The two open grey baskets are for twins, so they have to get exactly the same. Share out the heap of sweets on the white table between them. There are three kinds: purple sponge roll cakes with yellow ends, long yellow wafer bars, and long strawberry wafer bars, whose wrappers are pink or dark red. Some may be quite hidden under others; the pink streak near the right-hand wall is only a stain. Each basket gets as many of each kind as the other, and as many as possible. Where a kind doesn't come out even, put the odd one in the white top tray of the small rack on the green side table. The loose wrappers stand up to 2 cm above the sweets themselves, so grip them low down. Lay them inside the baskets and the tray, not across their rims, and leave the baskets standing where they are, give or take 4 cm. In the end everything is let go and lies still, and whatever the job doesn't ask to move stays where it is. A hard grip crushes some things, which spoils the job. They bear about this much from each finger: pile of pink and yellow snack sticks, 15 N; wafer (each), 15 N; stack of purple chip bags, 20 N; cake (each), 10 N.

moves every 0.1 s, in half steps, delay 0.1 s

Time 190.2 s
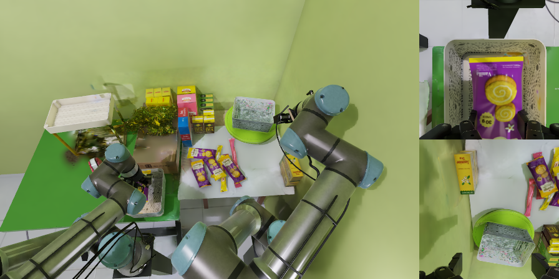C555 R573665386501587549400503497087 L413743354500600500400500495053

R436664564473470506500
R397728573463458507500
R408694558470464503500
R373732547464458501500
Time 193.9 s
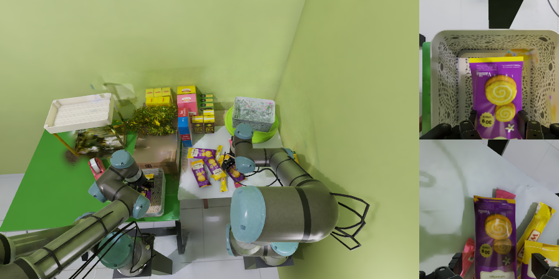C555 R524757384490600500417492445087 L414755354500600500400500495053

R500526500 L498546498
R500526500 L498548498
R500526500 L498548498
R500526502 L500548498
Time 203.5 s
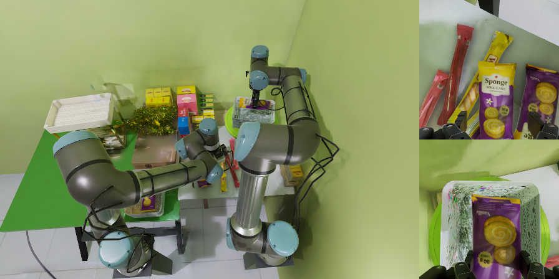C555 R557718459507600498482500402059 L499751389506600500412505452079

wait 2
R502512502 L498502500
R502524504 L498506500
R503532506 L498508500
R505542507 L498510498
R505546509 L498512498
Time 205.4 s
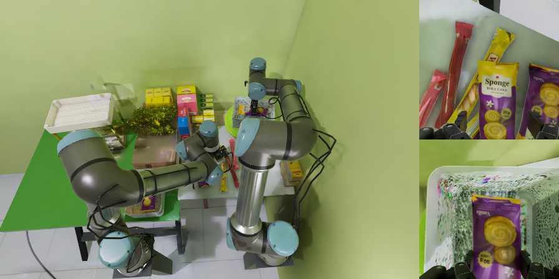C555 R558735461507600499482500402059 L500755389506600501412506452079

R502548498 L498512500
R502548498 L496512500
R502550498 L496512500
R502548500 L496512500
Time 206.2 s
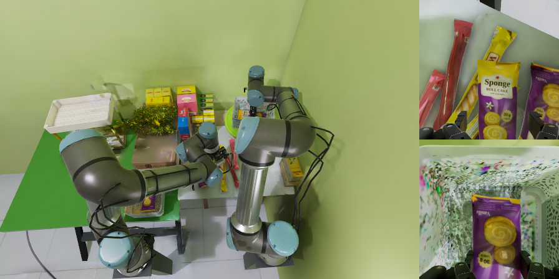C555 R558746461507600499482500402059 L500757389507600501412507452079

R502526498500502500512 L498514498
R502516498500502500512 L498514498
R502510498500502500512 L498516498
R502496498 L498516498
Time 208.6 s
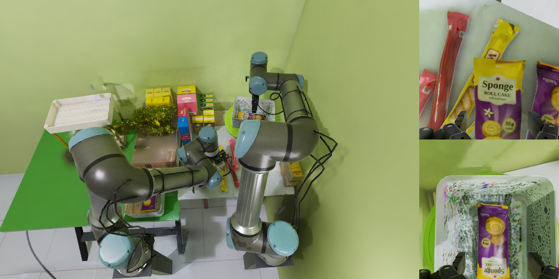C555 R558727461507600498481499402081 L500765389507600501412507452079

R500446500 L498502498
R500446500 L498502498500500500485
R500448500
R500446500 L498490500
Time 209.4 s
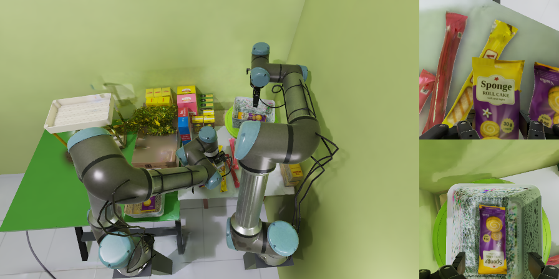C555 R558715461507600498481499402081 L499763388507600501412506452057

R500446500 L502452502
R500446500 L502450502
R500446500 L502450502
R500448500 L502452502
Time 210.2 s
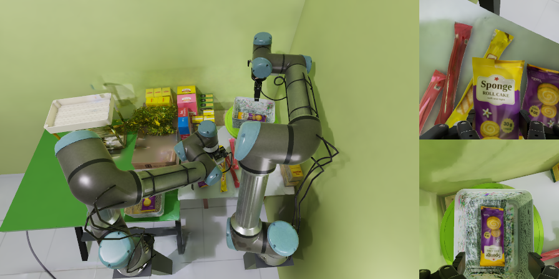C555 R558704461507600498481499402081 L499753388507600501412506452057

R500470498 L504472504
R500480498 L504482504
R500486498 L502488502
R500490498 L502492502
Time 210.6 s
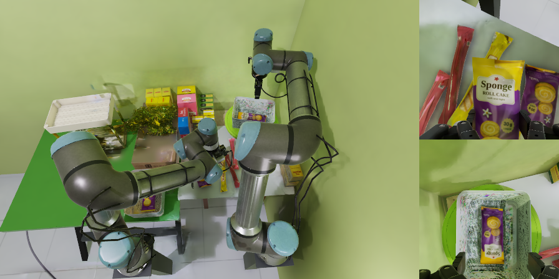C555 R558701461507600498481499402081 L499750388507600501412506452057

R500492500 L502492502
R500492500 L502494502
R500494500 L502496502
hold
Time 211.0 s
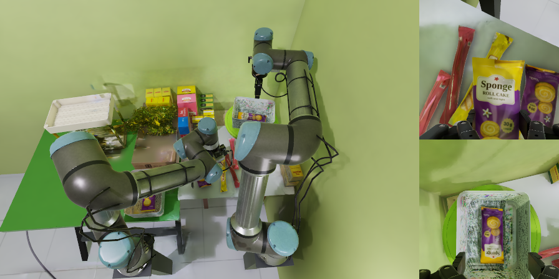C555 R558700461507600498481500402081 L499749388507600501412507452057

hold
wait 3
L486496499
L450480495500506500500
L394458490502514502500
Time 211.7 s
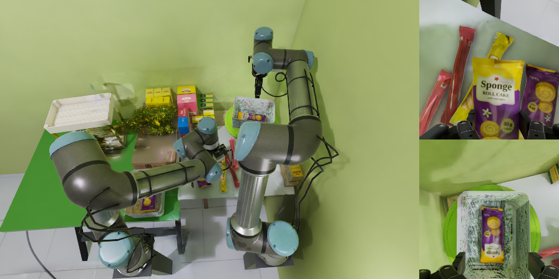C555 R558699461507600498481500402081 L499749389507600501412507452057

L331436477502522504500
L271420459503530506500
L305436462501526506500
L272436441501530506500
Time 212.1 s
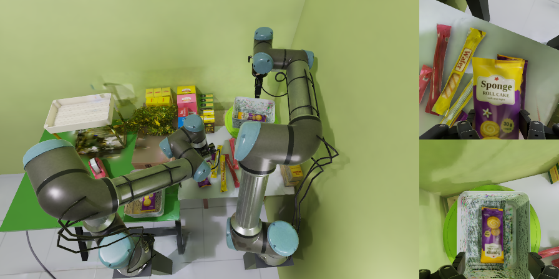C555 R558699461507600499481500402081 L482742387506600501409506459057

L250444417501534508500
L298460427501528506500
L278468405499532506500
L273480387499534506500
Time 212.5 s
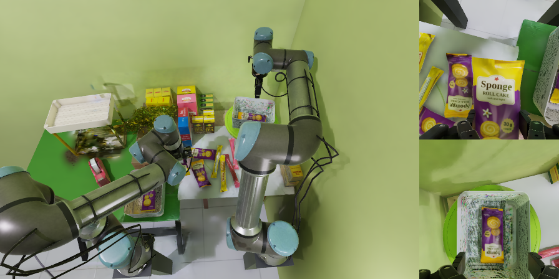C555 R558700461507600498481500402081 L452734378504600501404504473057

L320490405499528506500
L317500391499530506500
L331510388497530506500
L347516392497528506500
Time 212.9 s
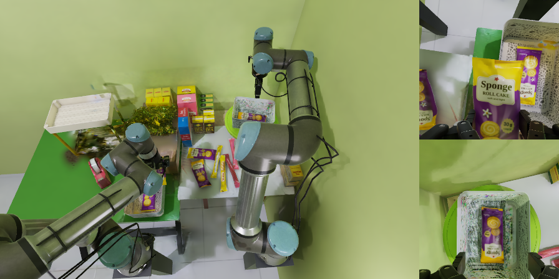C555 R558700461507600498481500402081 L431732367502600501401502484057

L378518409498522504500
L417516436498514502500
L451512459500508502500
L474508478
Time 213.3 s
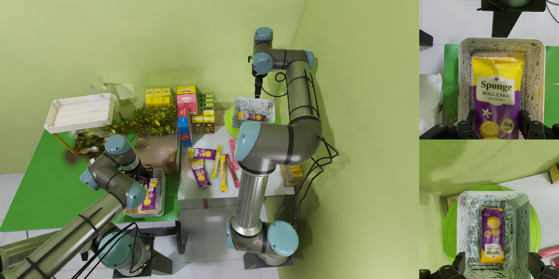C555 R558700461507600498481500402081 L416733356500600500400500494057

L487504489
L493504493
L496502498
hold
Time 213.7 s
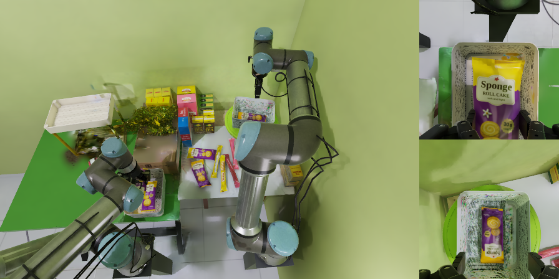C555 R558700461507600498481500402081 L414734354500600500400500495057

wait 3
R488510499
R453536492500498502500
R401576481502496502500
R339620459502496504500
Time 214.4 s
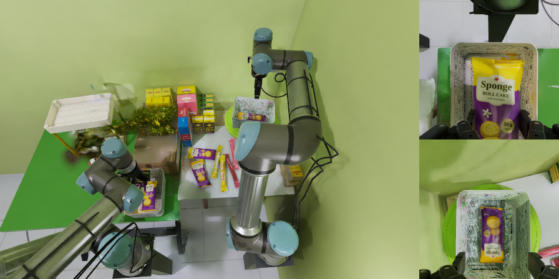C555 R557701461507600498481500402081 L413734354500600500400500495057

R285660430503494506500
R319634435504496504500
R296656403503494506500
R350614422502496504500
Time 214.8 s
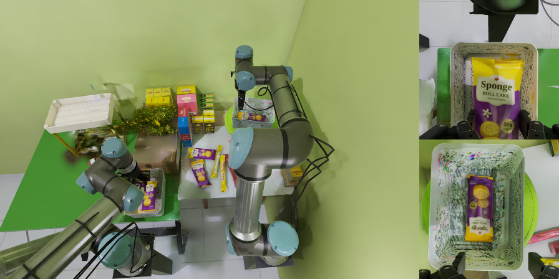C555 R536718455505600499483500401081 L413734354500600500400500495057

R325636388502494504500
R309654352501494506500
R345626373502494504500
R339634345501494506500
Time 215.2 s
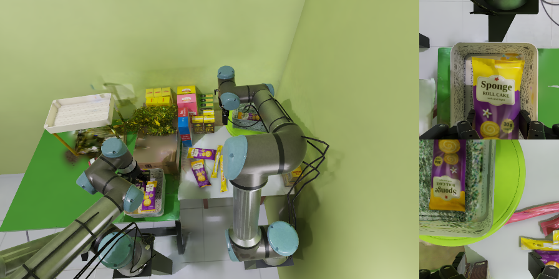C555 R515734443503600500485500401081 L413734354500600500400500495057

R354628334499494506500
R369620333499496506500
R396596358
R431564399
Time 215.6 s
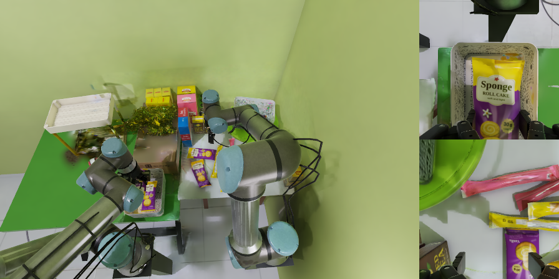C555 R497750424501600500488500401081 L413734354500600500400500495057

R459536438
R479518466
R489506483
R495502493
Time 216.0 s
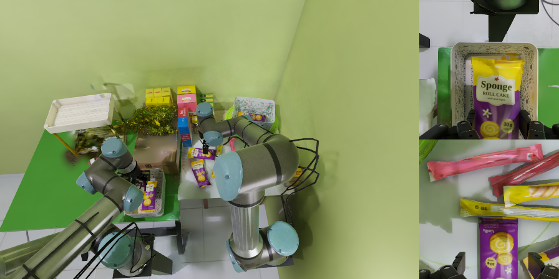C555 R490757414500600499488499401081 L413734354500600500400500495057

hold
R502496504
R503496506
R503496506
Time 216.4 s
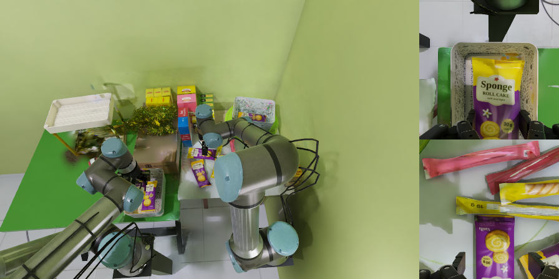C555 R490757413500600500488500401081 L413734354500600500400500495057

R503496506
R503498506
R502498504
hold
hold
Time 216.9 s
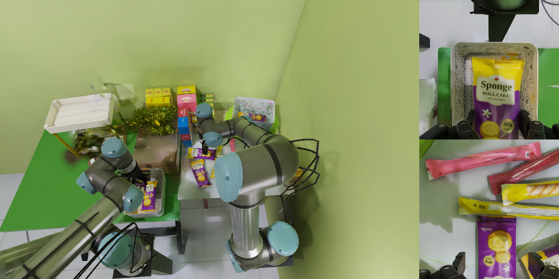C555 R490756414500600500488500401081 L413734354500600500400500495057

hold
R500504498
R500504498
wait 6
R500510498 L500508500
R500522498 L500514500
R500528496 L500518500
R500536496 L500522500
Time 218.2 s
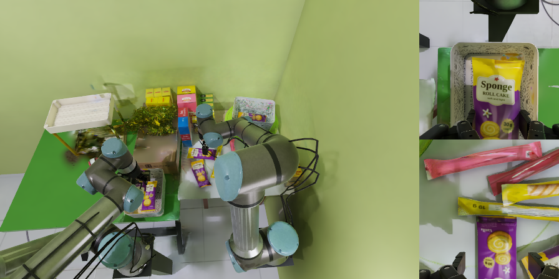C555 R490757414500600500488500401081 L413735354500600500400500495057

R500542496 L500524500
R500540496 L500522500
R500542498 L500524500
R500544498 L500524500
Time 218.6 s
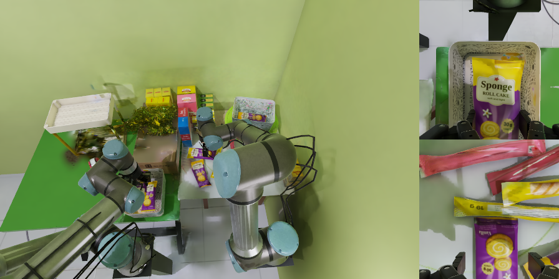C555 R490762413500600500488500401081 L413737354500600500400500495057

R500540500 L500524500
R494540499 L500526500
R488540501 L500530500
R476530502 L500530500
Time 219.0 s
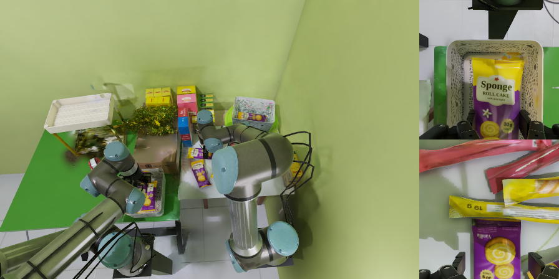C555 R490767413500600500488500401081 L413740354500600500400500495057

R466520503 L500530500
R463512505 L500526500
R459504508 L500526500
R457500508 L500526500
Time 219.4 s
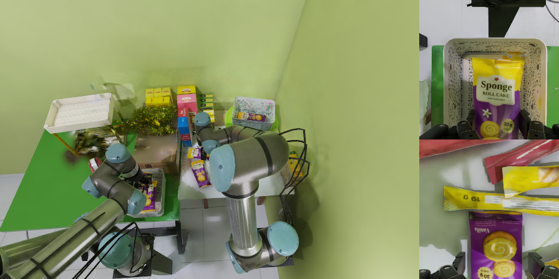C555 R487770413500600499488499401081 L413744354500600500400500495057

R459500506 L500524500
R469498505500498500478 L500526500
R480498504500498500478 L500528500
R488498503500498500478 L500532500
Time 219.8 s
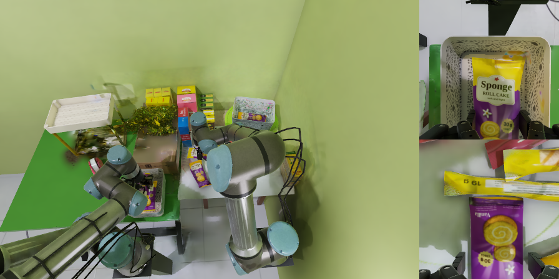C555 R482770414500600500488500401081 L413747354500600500400500495057

R494498501 L500534500
R496498502500500500493 L500534500
L500536500
R498488502 L500534500
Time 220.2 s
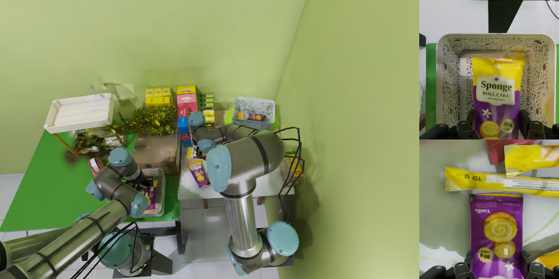C555 R481770414500600500489500401059 L413750354500600500400500495057

R500476502 L500532500
R500468500 L500528500
R500458500 L500526500
R500452500 L500524500
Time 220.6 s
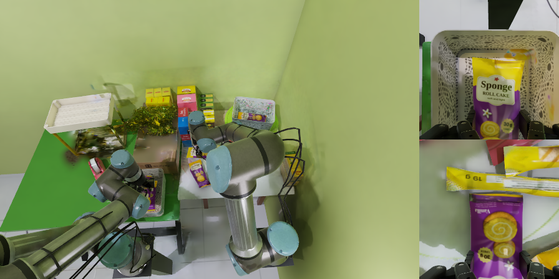C555 R481769414500600499489499401059 L413754354500600500400500495057

R502452500 L500524500
R502452500 L500524500
R502450500 L500524500
R502452502 L500524500
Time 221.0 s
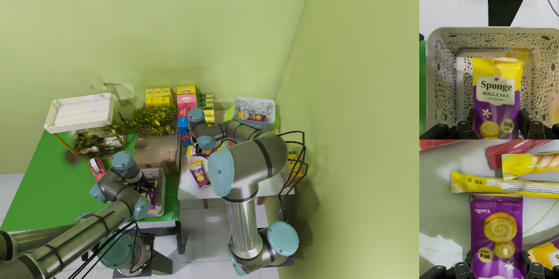C555 R481763414500600499489499401059 L413757354500600500400500495057

R502450502 L502524500
R502450502 L502524500
R502452502 L500524500
R502452500 L500524500
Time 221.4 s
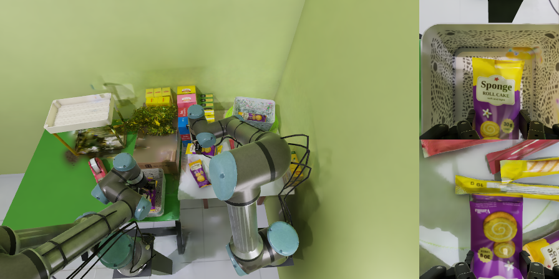C555 R481758414500600499489499401059 L413760354500600500400500495057

R502450500 L500524500
R502452500 L500524500
R502450500 L500524502
R502450502 L500524502
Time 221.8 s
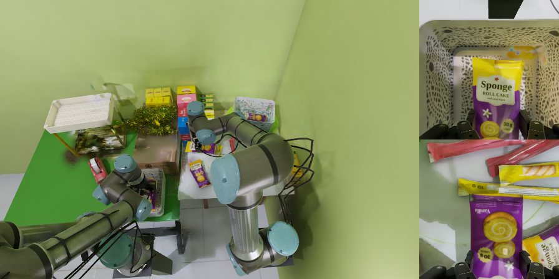C555 R481752414500600499489499401059 L413763354500600500400500495057

R502452502 L500522500
R502452502 L500524500
R502450500 L500524500
R502452500 L500524500
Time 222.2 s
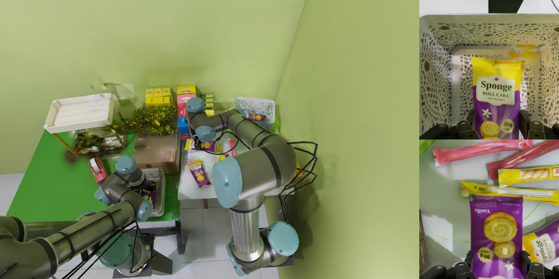C555 R481747414500600499489499401059 L413766354500600500400500495057

R502450500 L500524500
R502450500 L500524500
R502452500 L500524500
R502452500 L500518500500500500512
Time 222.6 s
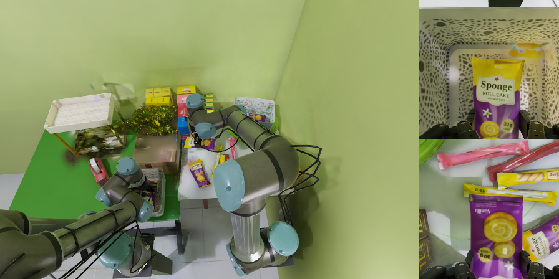C555 R481741414500600499489499401059 L413768354500600500400500495057

R502450502 L500512500500500500512
R502452502 L500506500500500500512
R502452502 L500502500500500500512
R502450500 L500502500500500500507
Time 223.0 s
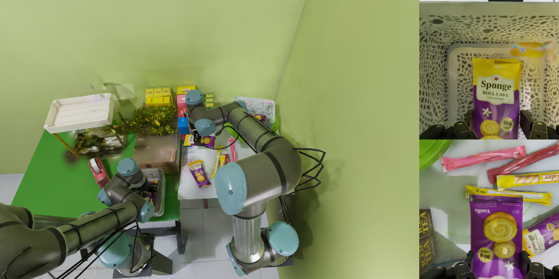C555 R481736414500600499489499401059 L413770354500600500400500495065

R502452500
R502452500 L500490500
R502450500 L500478500
R502452500 L500470500
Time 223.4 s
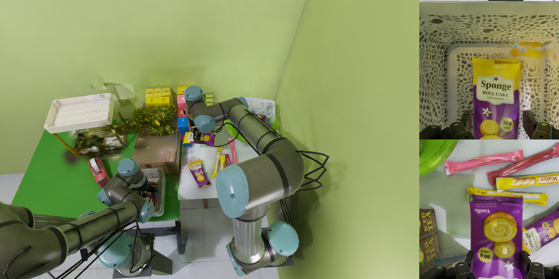C555 R481730414500600499489499401059 L413770354500600500400500495069

R502452500 L502460502
R502450500 L502456502
R502452500 L500456502
R502452500 L500456502
